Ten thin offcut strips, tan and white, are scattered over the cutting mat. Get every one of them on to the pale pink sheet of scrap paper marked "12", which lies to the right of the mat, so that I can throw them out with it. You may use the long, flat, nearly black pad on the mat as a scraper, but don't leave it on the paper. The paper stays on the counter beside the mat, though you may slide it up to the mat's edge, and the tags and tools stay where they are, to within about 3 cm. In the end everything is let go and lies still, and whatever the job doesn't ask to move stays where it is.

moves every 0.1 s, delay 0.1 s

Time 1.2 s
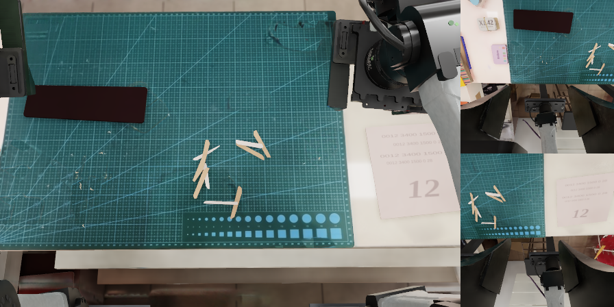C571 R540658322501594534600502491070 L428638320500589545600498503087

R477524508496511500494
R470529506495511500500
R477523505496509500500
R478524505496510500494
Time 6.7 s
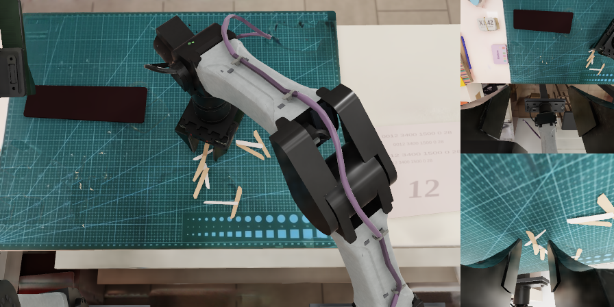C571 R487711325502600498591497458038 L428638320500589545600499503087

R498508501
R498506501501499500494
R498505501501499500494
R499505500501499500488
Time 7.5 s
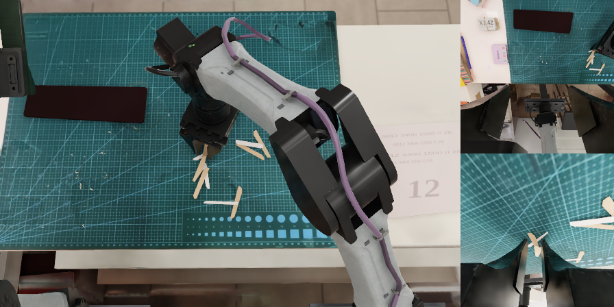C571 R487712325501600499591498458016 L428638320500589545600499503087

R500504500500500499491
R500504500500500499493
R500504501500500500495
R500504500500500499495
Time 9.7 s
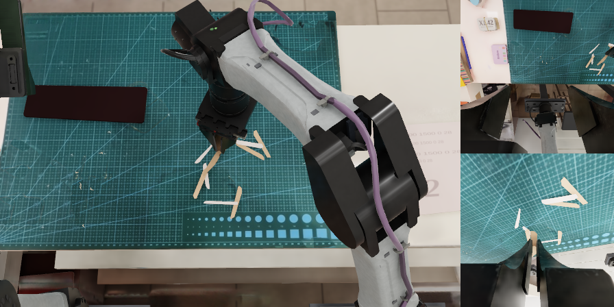C571 R494700323502600498591497459006 L428638320500589545600499503087

R499500503
R499501502
R499501502
R499501501
R499502501
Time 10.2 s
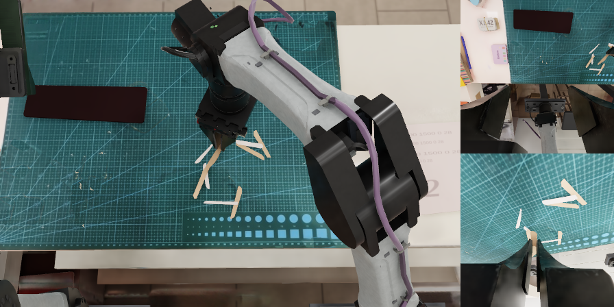C571 R494699324502600499591498459006 L428638320500589545600499503087

R499502500
R499502500
R499502501
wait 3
R514503499
R529504497500499501500
R541505495500498500500
R545501496502497501500
R541499498504495503500
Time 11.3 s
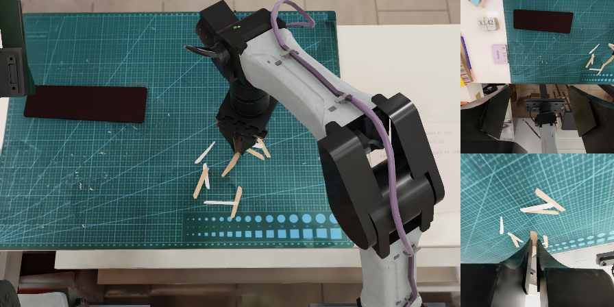C571 R506701323504600496591495458006 L428638320500589545600499503087

R539500498504495503500
R540502498503495502500
R541504497503494502500
R540504496503494502500
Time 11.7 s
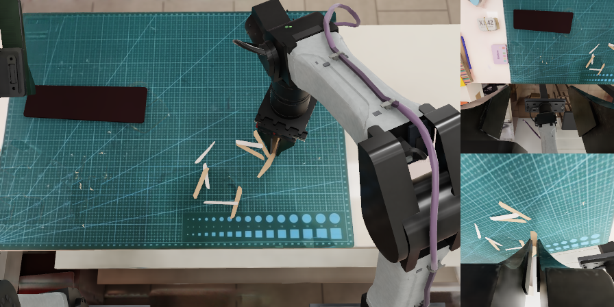C571 R520701322502600496591496459006 L428638320500589545600499503087

R541503496503494501500
R541503497503494501500
R540504497503493501500
R542505495503493501500
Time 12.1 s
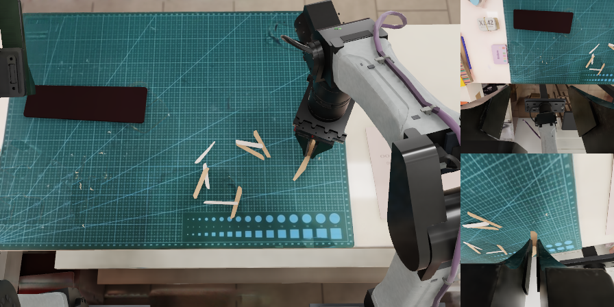C571 R534702321502600497592497461006 L428638320500589545600499503087

R542504495503493501500
R542504495503493501500
R542504496503493501500
R542505495503493501500
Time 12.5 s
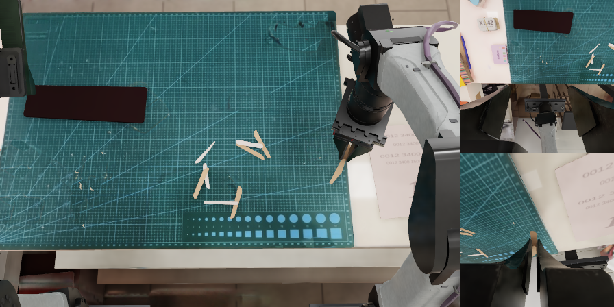C571 R549703320501600497593498463006 L428638320500589545600499503087

R541505495503493500500
R539504495503493500500
R534504496503493500500
R529504496502494500500
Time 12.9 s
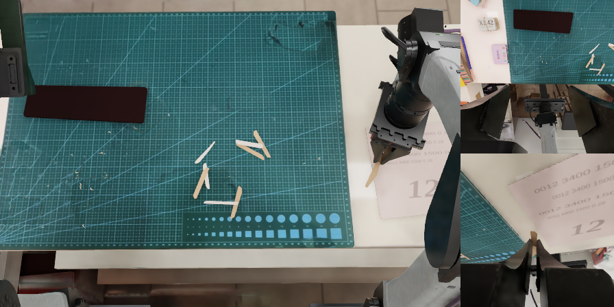C571 R561703319500600498594499465006 L428638320500589545600499503087

R524504497502494500500
R519504497502495500500
R512504499502496500500
R508508500502497500500
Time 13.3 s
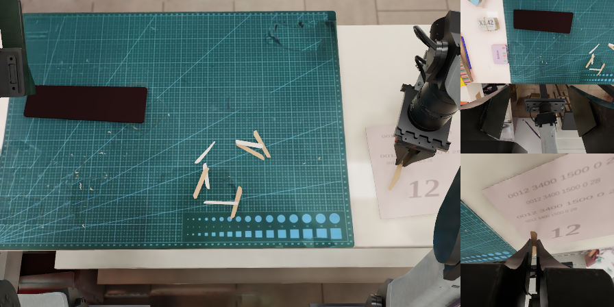C571 R569704318500600498595499469006 L428638320500589545600499503087

R505510500
R505513500
R505515498
R505516498
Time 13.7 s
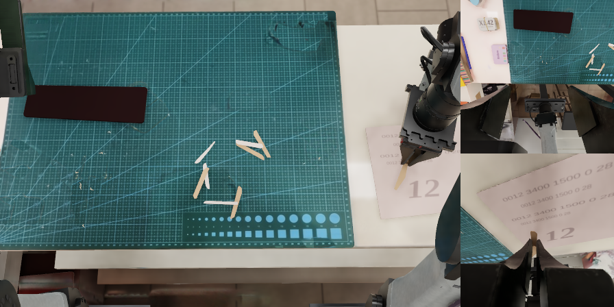C571 R571704319501600500595499470006 L428638320500589545600499503087

R504517498
R503517498
R501515497498499501515
R500514497498499501515
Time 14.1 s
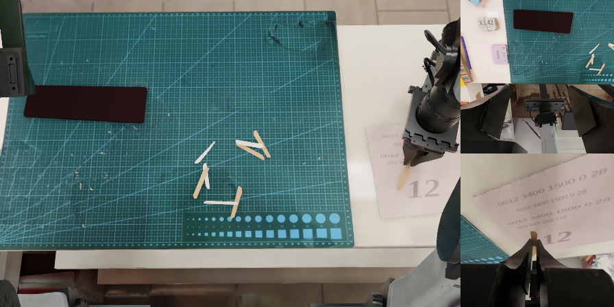C571 R572706319501600502596499470009 L428638320500589545600499503087

R500513497498499501511
R500512497
R500512497
R499510497
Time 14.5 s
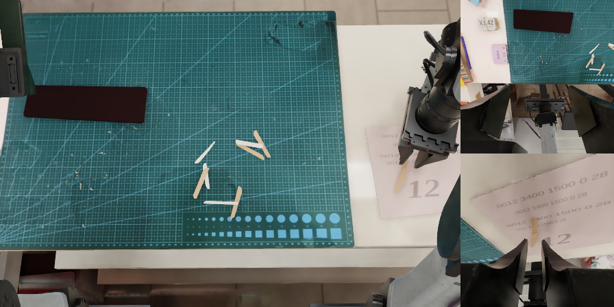C571 R572707319501600500596499471020 L428638320500589545600499503087

R499506498
R499502500
hold
hold
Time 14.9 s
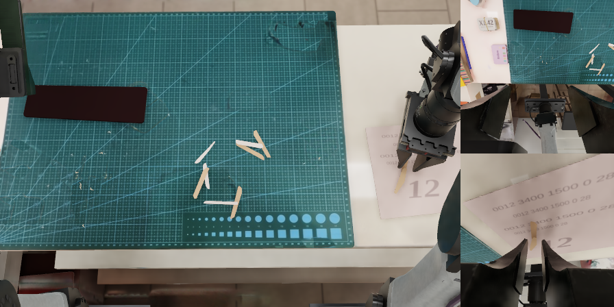C571 R572709319501600500596499471020 L428638320500589545600499503087

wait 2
R497487499
R494475499
R479476498
R466477499
R456481499501499500500
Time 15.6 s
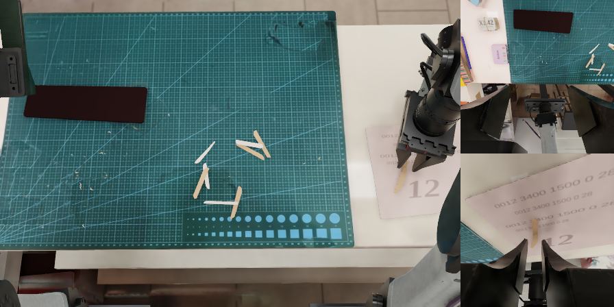C571 R569707319500600499596499473020 L428638320500589545600499503087

R453484497501500500505
R453488493500502500505
R454490490499503501500
R454490491499503500500
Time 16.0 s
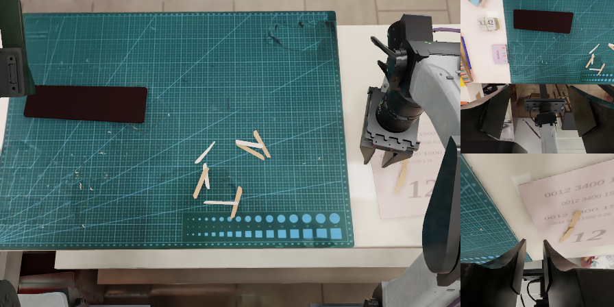C571 R554706319501600500597499478025 L428638320500589545600499503087

R454489493500503500500
R455489493500503500500
R455489493500504500505
R455490494500504500505
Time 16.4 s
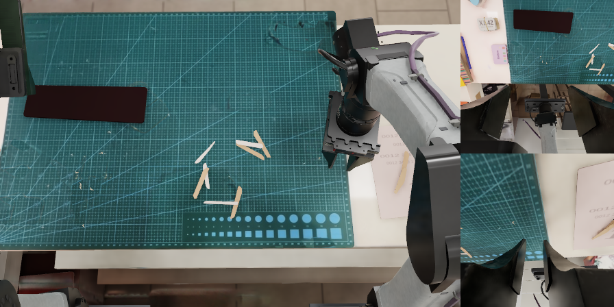C571 R540706317501600500598499480027 L428638320500589545600499503087

R456490495500504500500
R455490497500504500500
R455491499500504500500
R456493499499503500500
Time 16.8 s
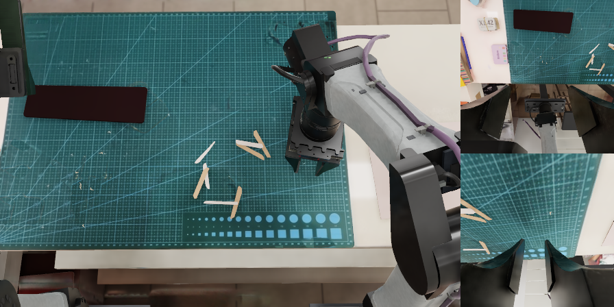C571 R526706316501600501598500482030 L428638320500589545600499503087

R456494497498503500505
R455494497498503500505
R455493496498503500500
R455493495498503499500
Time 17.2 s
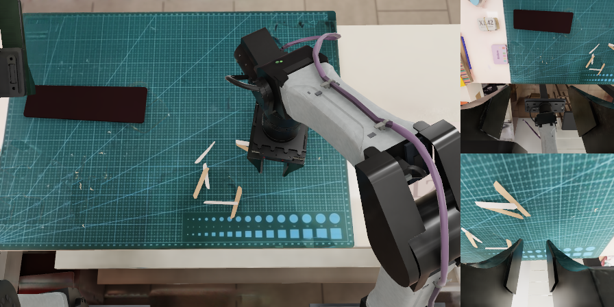C571 R511706316500600502599500484034 L428638320500589545600499503087

R456493495498503499500
R459493495498503499500
R471493495498503499500
R477493494497503499505
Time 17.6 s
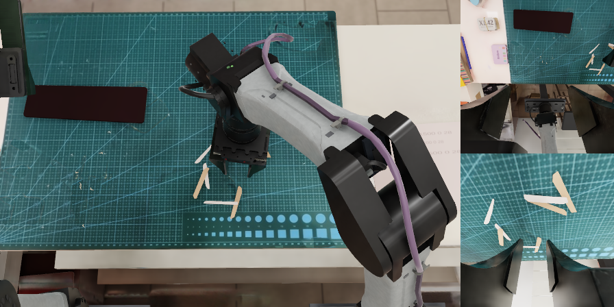C571 R498706315500600502599501485034 L428638320500589545600499503087

R480493494497503498505
R479494494497502499500
R480494493498502499500
R484494493498502499500
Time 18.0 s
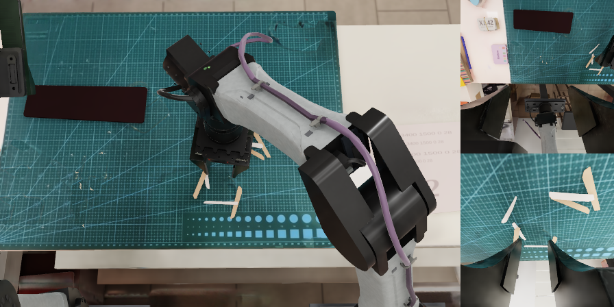C571 R493707315500600502599500484039 L428638320500589545600499503087

R486493494498502499500
R488493495498502498500
R488494495497502498500
R489494494497501498500
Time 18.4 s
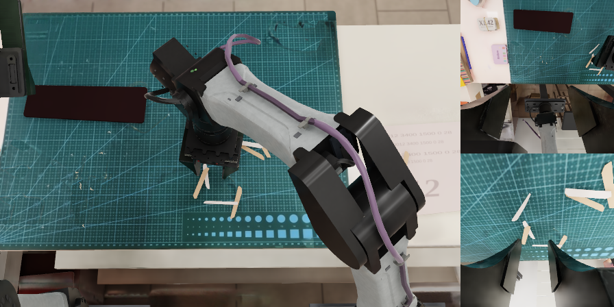C571 R489706315500600502599501484039 L428638320500589545600499503087

R490494494498501498500
R493494493
R495493494
R497494494498502499500
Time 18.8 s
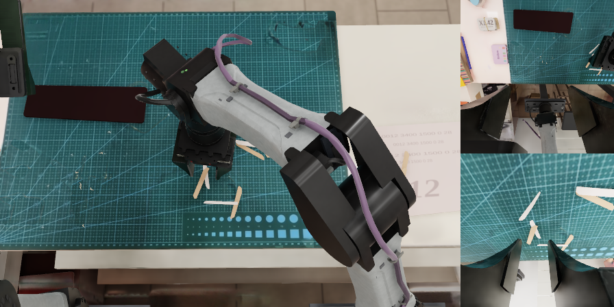C571 R487707314500600501599500485039 L428638320500589545600499503087

R498493495
R498494495
R498494495
R498494496
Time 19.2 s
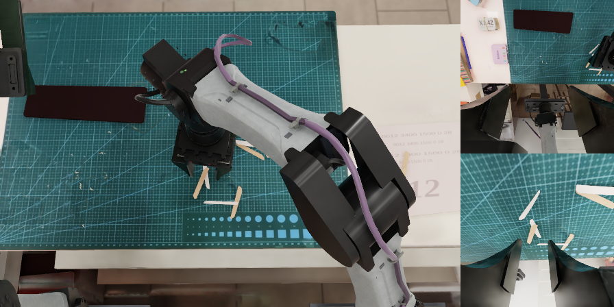C571 R487706314500600501599500483039 L428638320500589545600499503087

R498496496
R499498497
R500500498
hold
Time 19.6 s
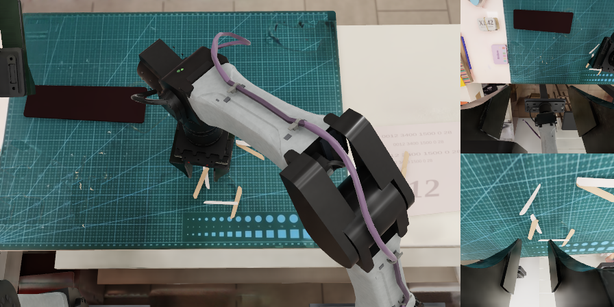C571 R487705313501600500598499483039 L428638320500589545600499503087

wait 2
R499512501
R499525500
R499527501
R499526501
